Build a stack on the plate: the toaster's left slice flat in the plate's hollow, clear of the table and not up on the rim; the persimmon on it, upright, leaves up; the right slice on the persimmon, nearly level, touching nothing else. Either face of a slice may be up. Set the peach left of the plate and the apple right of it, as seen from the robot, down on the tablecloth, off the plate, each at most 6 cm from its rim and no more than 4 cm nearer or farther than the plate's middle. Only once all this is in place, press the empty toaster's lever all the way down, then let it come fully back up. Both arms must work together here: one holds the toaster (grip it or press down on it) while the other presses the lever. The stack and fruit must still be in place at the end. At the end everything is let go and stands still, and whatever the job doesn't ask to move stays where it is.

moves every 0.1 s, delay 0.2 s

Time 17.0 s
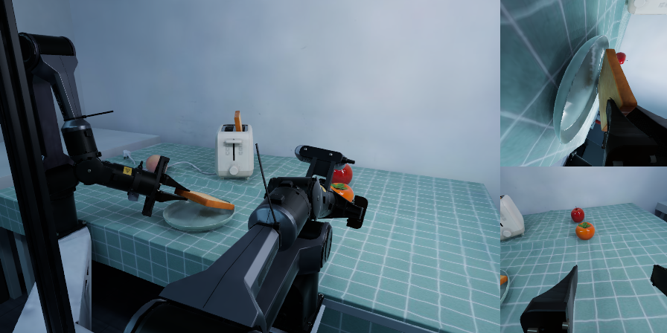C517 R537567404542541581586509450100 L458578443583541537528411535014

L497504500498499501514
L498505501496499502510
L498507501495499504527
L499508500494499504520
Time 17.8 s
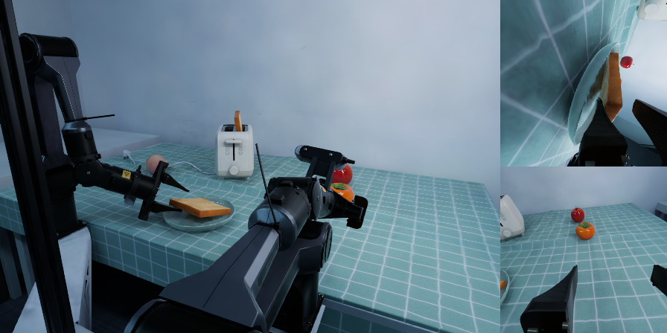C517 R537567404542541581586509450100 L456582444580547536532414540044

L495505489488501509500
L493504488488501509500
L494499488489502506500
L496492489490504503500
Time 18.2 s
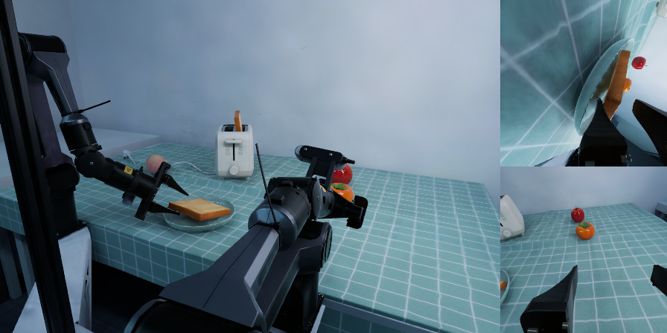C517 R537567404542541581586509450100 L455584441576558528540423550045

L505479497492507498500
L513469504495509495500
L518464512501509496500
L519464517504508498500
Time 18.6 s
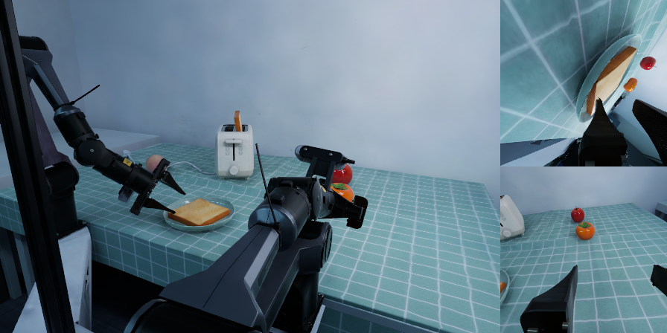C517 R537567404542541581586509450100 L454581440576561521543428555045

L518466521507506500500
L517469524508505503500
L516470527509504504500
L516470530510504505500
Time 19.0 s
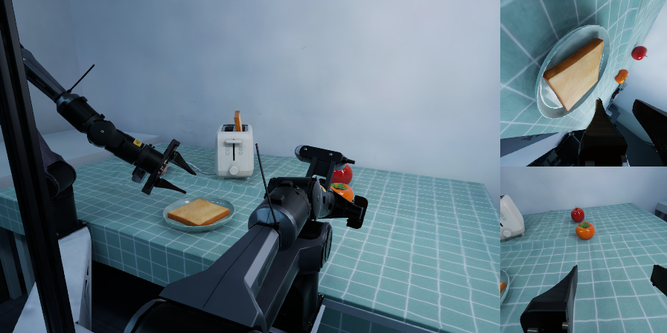C517 R537567404542541581586509450100 L461570446579558518545425549045

L510478521507503504500
L509481523508504505500
L510482527508504507500
L513480532509505508500
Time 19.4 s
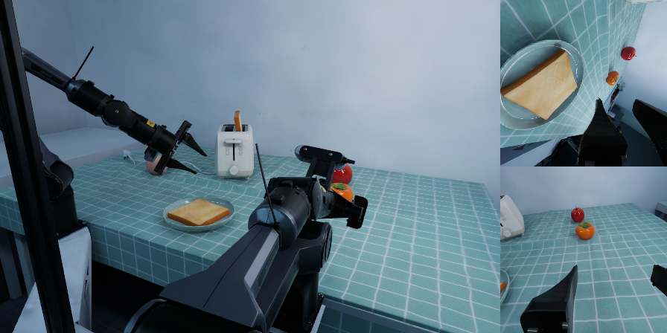C517 R537567404542541581586509450100 L466560454578559521549422540045

L514478533510506509500
L514479533512506511500
L509485526510505510500
L507486527512504511500
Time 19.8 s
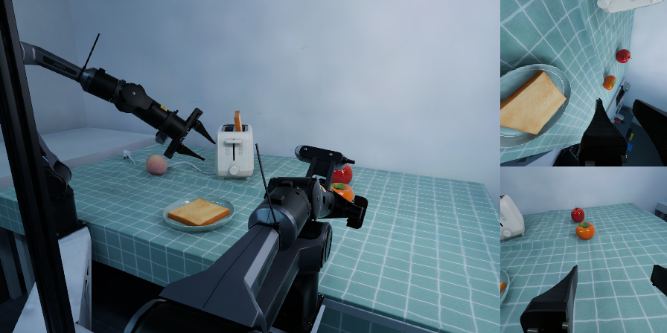C517 R537567404542541581586509450100 L471554463574563523556423529045

L507487530513504513500
L509485534516503515500
L508485536517502516500
L507487536518500516500
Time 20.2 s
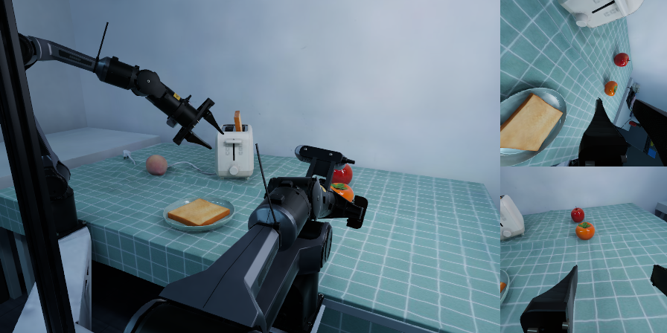C517 R537567404542541581586509450100 L476548473567568528568428512045

L506488536519499516500
R499496503495499502500 L505489537519497516500
R498492505489498504500 L505489535519496516500
R501490516486497505500 L505489535519495516500
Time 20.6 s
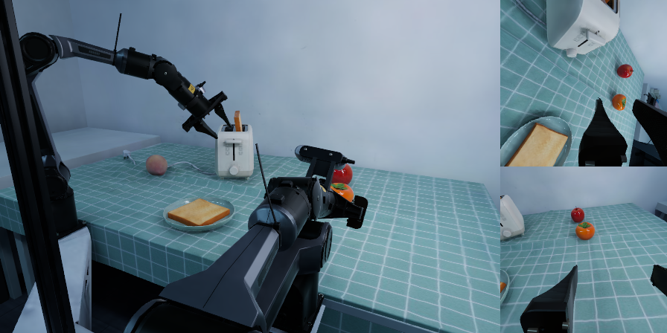C517 R537567405542541581586509450100 L479545483557572540578438499045

R506492525485496505500 L505490535520494516500
R511496534486496504500 L504491534519493514500
R514496541488496503500 L502491533519492513500
R513496534491497502500 L500492526514492509500
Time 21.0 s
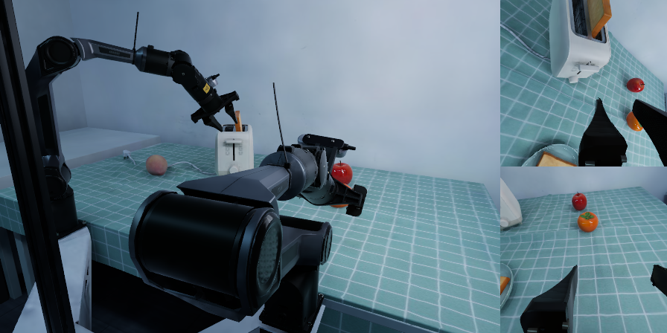C517 R537566409536557574587507452100 L483543494544571556588454490045

R513498535492497502500 L499492524513492508500
R514501537491497502500 L499493524513492508500
R516502540491497503500 L499493524514492508500
R517502543491497503500 L499494525514492508500
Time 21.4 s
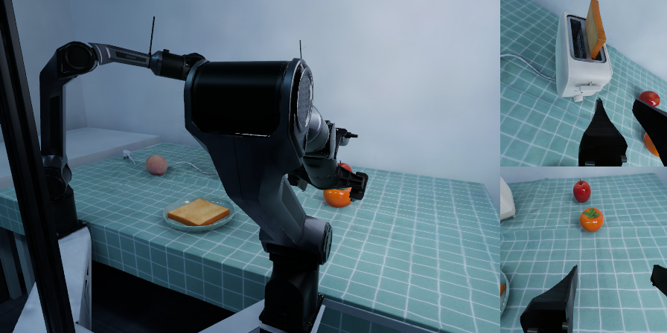C517 R542567421531569565588505454100 L485543502531565569594468488045

R517503543491497503500 L499494525514491507500
R518505543490497503500 L499494525515491507500
R513505528492498502500 L498493518511493504500
R512507527492498502500 L497494519511492505500
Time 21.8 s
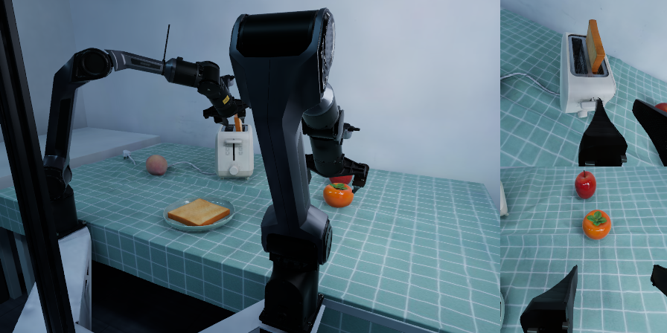C517 R547568435526577558590503456100 L487544509522557579597478489045

R513509531491498503500 L497494521512492505500
R516511537490497503500 L498496524514491506500
R511508527492497502500 L496495518511492504500
R509509523493497502500 L496495517510493503500
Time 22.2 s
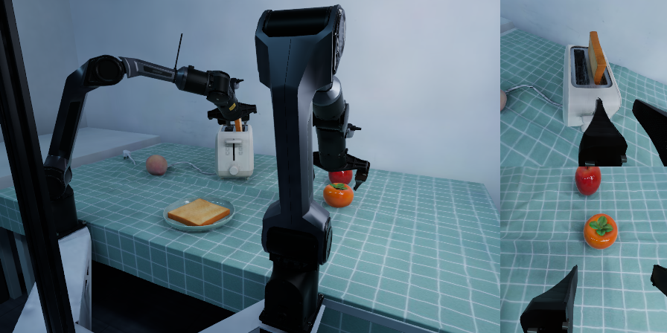C517 R551571446522583551590502457100 L488546514514550586599487492045

R509510521493498502500 L495494517510493503500
R509510521493498502500 L495495518510493503500
R508509519494498502500 L494495517509493503500
R506508515495498501500 L493494516508493501500
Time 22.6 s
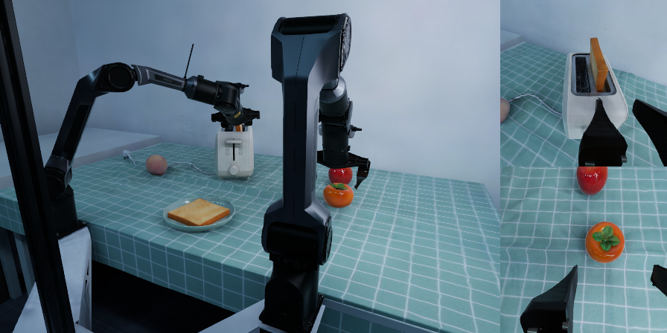C517 R553574453519587545591502459100 L489548518509543590600493494045

R505507511496498501500 L493492513507493500500
R504506509496499501500 L493491512507494500500
R504505508496499501500 L492491512506494500500
R504505508497499500500 L492491512506494500500
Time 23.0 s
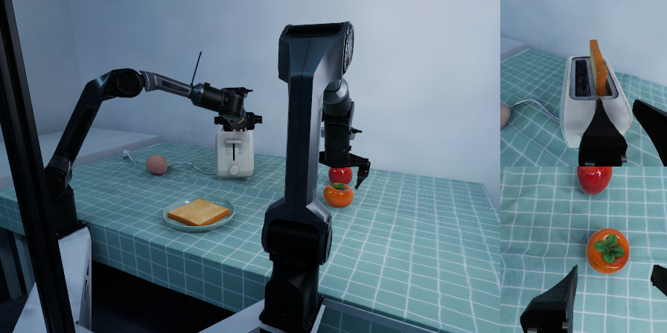C517 R555576457517589542592501460100 L490549520506539592600497495045

R504506508497499500500 L491491512506494500500
R504506508497499500500 L491492512506494500500
R503505505497499500500 L491491511505494499500
R502503503 L491490509504495499500
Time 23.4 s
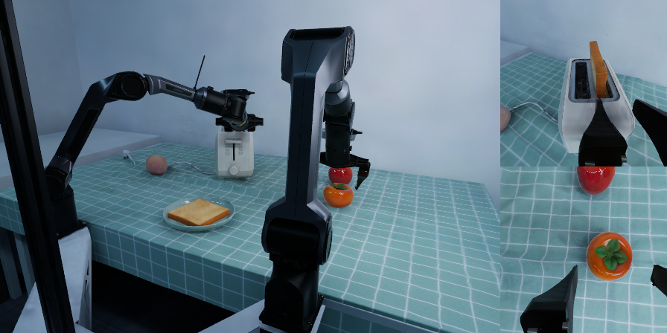C517 R556577460516590540592501460100 L490550521504537593600499496045

R501502501 L490489508504495498500
L490488507504495498500
L490488507504495498500
R502501500 L490489507503495499500
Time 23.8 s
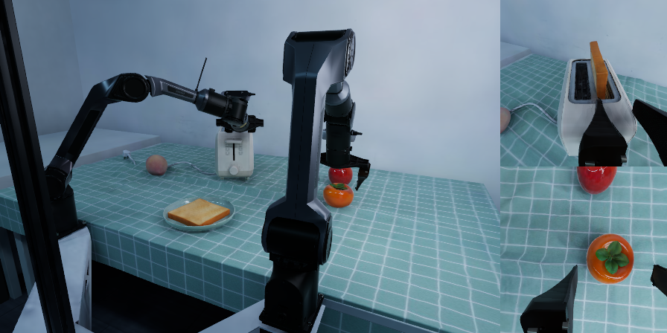C517 R556578461516591539592501460100 L490551522503536593600499497045

L492490506503496499500
L495493504502498499500
L498496502
L499497500
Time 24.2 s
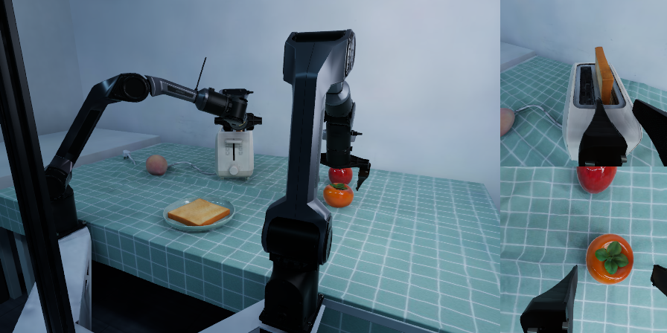C517 R557578461516591538592500461100 L488549524500533594600499500045

hold
hold
hold
hold
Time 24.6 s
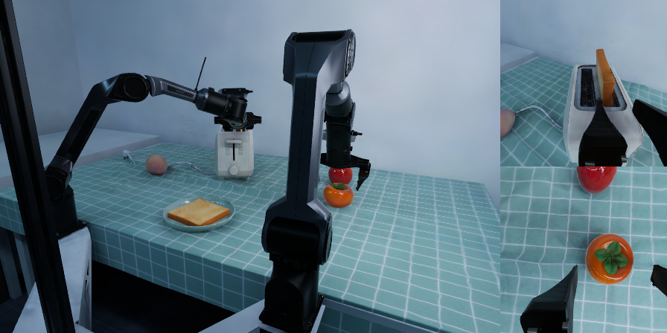C517 R557578461516591538592500461100 L488548524500533595600498501045

hold
hold
hold
hold
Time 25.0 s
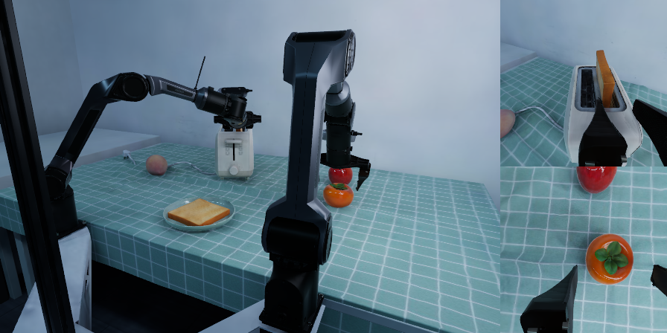C517 R557578461516591538592500461100 L488548524500532595600498501045

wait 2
R502508505
R504517509
R506522512
R506523513
R506518512
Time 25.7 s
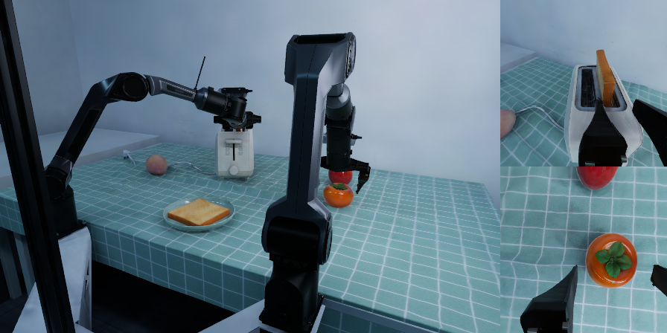C517 R557583462515592536592500461100 L488548524500533595600498501045

R505514511
R503508509
R502504508
R502500506
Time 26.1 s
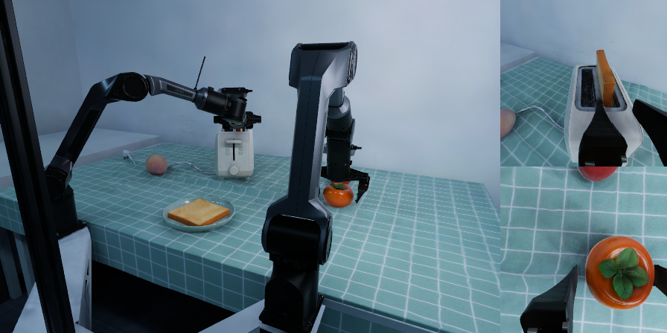C517 R559589464516592536592500460100 L488548524500533595600498501045

R501499504
R501498503502499500494
R501498503502499500494
R500498503502499500488
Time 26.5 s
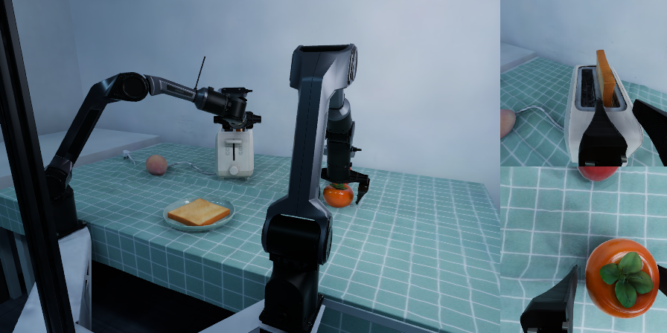C517 R559590465516592536592500461098 L488548524500533595600498501045

R501499502502500500488
R501499501501501500488
R501500500501501500488
R501500499500501500488
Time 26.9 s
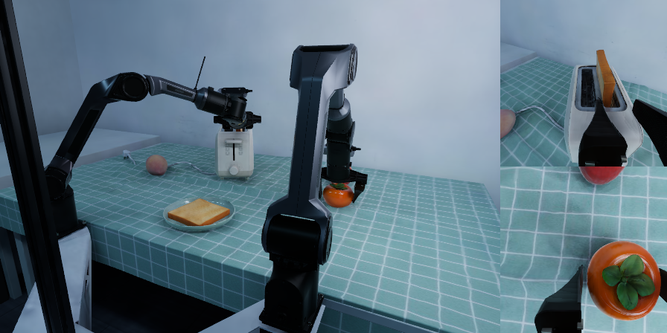C517 R559589466515591538592500462081 L488548524500533595600498501045

R501500499500501500488
R500501499500500500488
R500501499500500500488
R500501499500500500494
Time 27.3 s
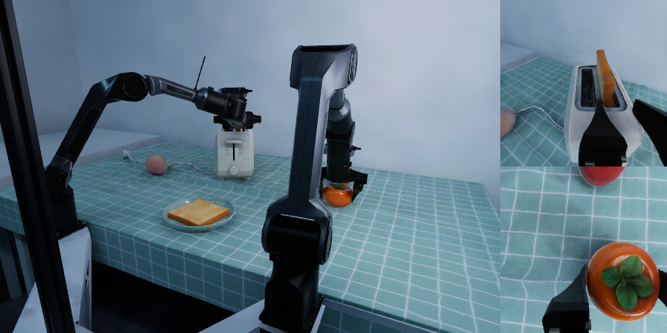C517 R559589466516591538592500462076 L488548524500533595600498501045

R500500499500500500494
R493491492499501501494
R487481484499501501504
R476478477
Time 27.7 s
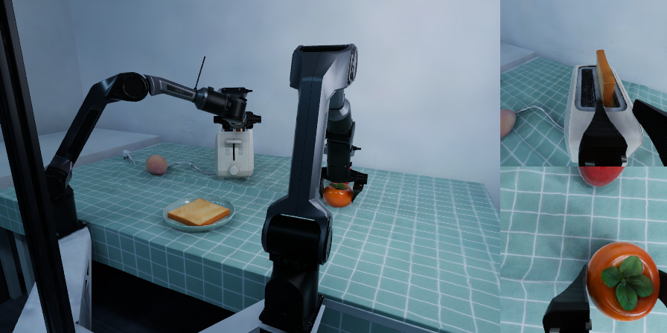C517 R559589466516591538592500461077 L488548524500533595600498501045

R469479475
R467484476499499500500
R464486477499497500500
R463487478499496500500
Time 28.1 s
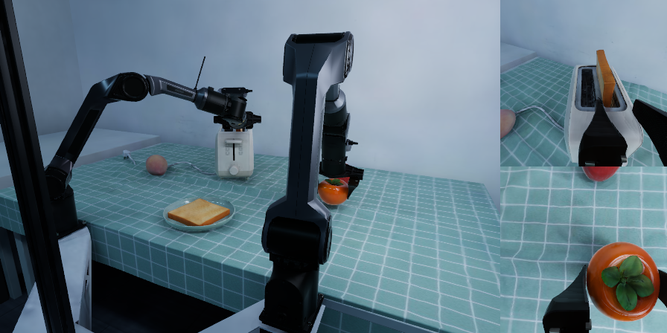C517 R551583458515591538591502459077 L488548524500533595600498501045

R461487479499495500500
R460488481500495500500
R459488482501494500500
R459489483501493500500
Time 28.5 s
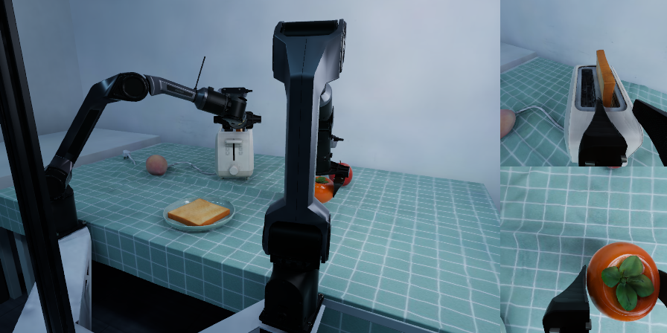C517 R539579451513591539593502463077 L488548524500533595600498501045

R458489484501492500500
R458490485501491500500
R458490485502491499500
R458491486502490499500
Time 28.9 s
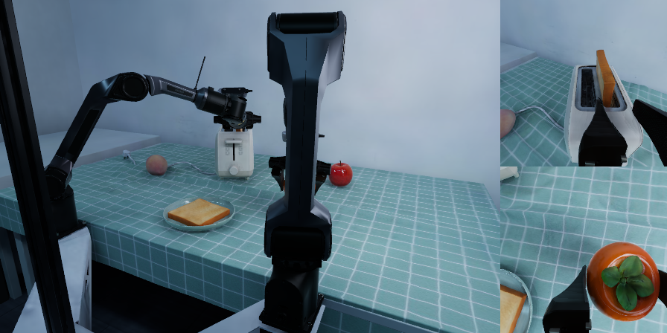C517 R527576447510591541595503470077 L488548524500533595600498501045

R457492487502490499500
R458492488501490500500
R457493490501490500500
R457494490501490500500
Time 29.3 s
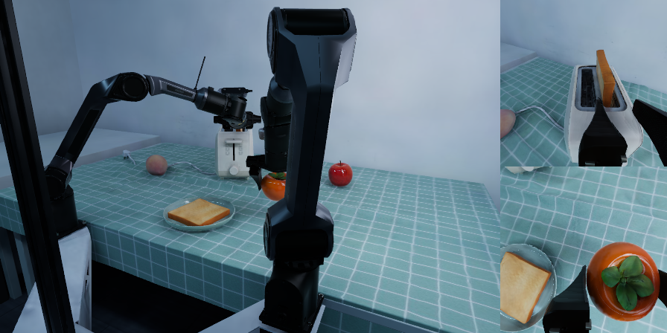C517 R511573442504589545598504482077 L488548524500533595600498501045

R457495491501490500500
R458497493500490499500
R458498495500490499500
R458498497500491499500
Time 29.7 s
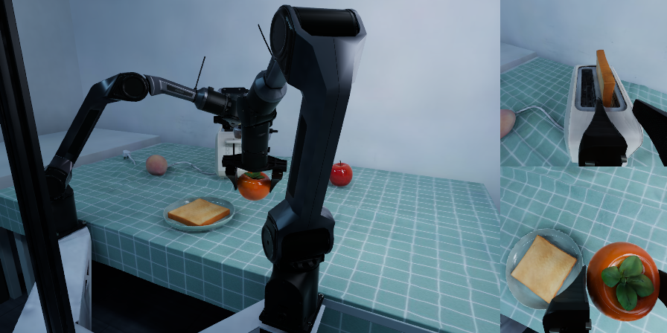C517 R497572439498589546600506493077 L488548524500533595600498501045

R457502501499492498500
R457505504499493498500
R459507506498494497500
R465509508498497497500
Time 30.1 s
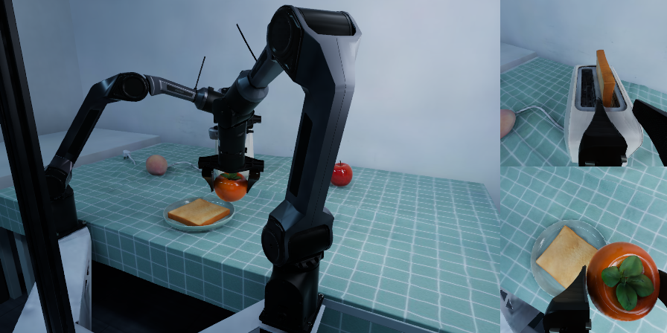C517 R482573439494589545600506503077 L488548524500533595600498501045

R473511510498499497500
R480511510498500497500
R484509508499500497500
R487506507499499497500
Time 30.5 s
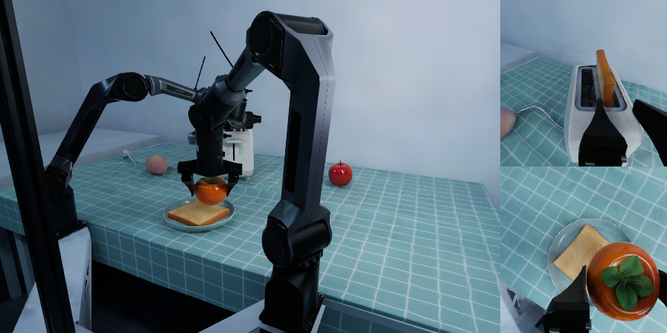C517 R472577442494590543600504505077 L488548524500533595600498501045

R490504505499499497500
R493504505499500497500
R494504505
R495505505
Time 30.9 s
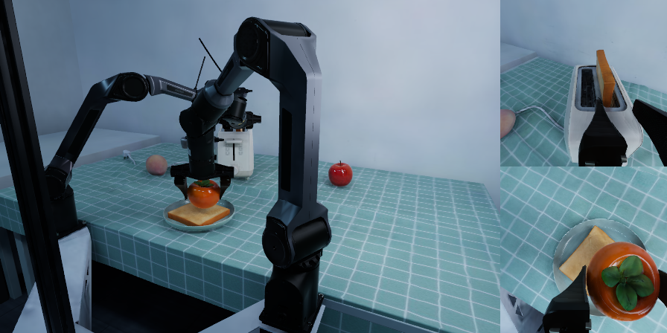C517 R469579443495591542600503504077 L488548524500533595600498501045

R495505505
R495504505499500497500
R495502505
R497499503
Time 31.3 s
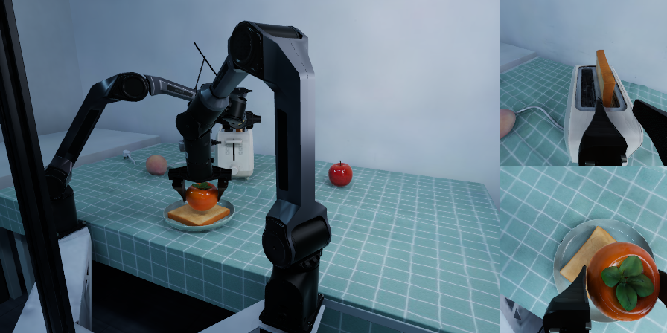C517 R468581444497591541600502503077 L488548524500533595600498501045

hold
hold
hold
hold
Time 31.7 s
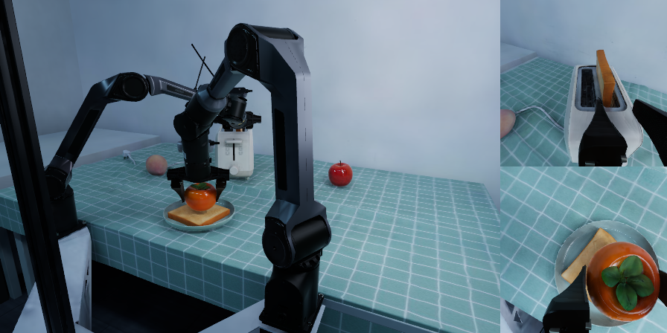C517 R467581445497591541600501503077 L488548524500533595600498501045

hold
hold
hold
hold
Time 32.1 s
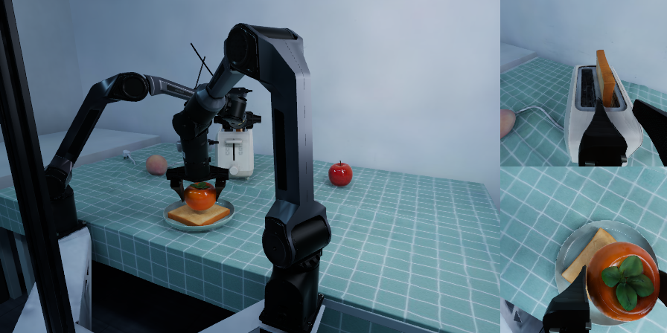C517 R467581445498591540600500503077 L488548524500533595600498501045

hold
R498502501 L500504507
R497504501 L499508515
R496505501 L499508522
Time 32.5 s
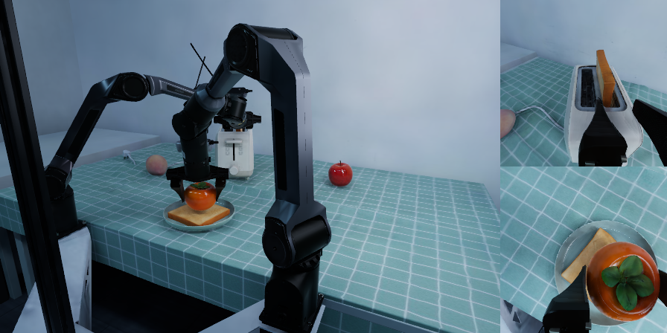C517 R467581445499591541600500504077 L488548524500533595600498501045

R496505501 L499507526
R496504502 L501505525
R496503502 L502502524
R496501502 L504501518500500500495
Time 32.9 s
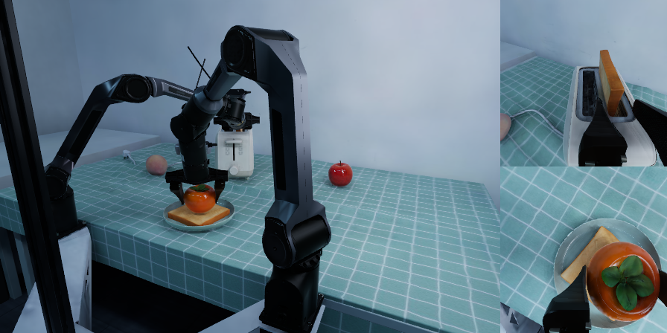C517 R466583445500592540600498504077 L487550531500533594600497501045

R496500502 L505502513500500500495
R496499502 L505503507500499500490
R497499501 L504504503499500501490
R497499501501499502524 L502505502499499501490
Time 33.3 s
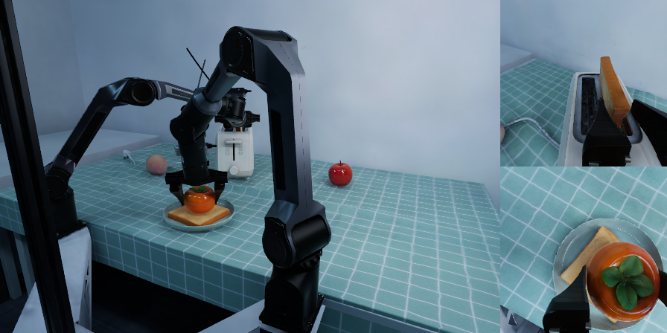C517 R466584445500592540600498504077 L487549536500532595600497501039

R498500500501500501524 L501505501499499500490
R500500500500500500515 L501504501499499500490
L500504501499499500490
R502501499 L500504501499499500490
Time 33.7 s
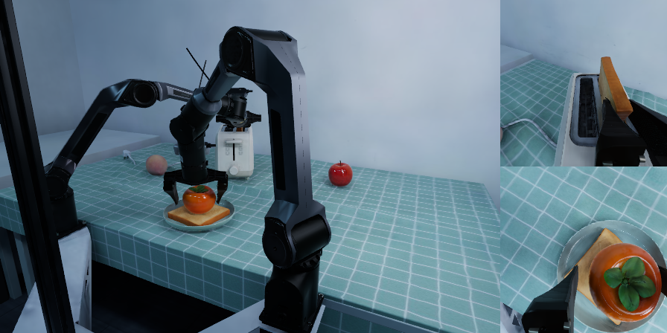C517 R465583446498591541600500504099 L488549536500532595600497501022

R502501499 L499502501500499500491
R501501499 L499501501500499500493
L498501500500499500493
L498501500500500501495
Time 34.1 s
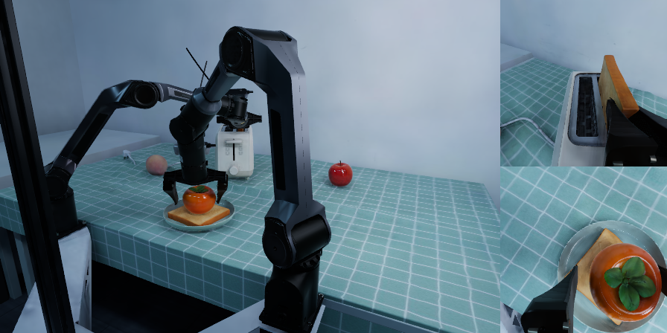C517 R465583446498591541600500504099 L489550536500533594600497501014

R501501499 L499501500500500500495
R502487492 L499482500500500501505
R502474485 L498463500
R506464474 L497445499500501499500
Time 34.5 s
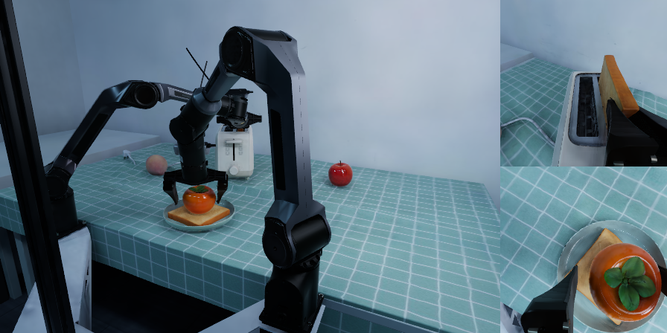C517 R465583446498591541600500504099 L489550536500533594600497501014

R508461466 L497435497499502497500
R516467465501501501500 L496440494497504494500
R523475465500502500500 L496451491495507493500
R525480468 L496463490495508492500
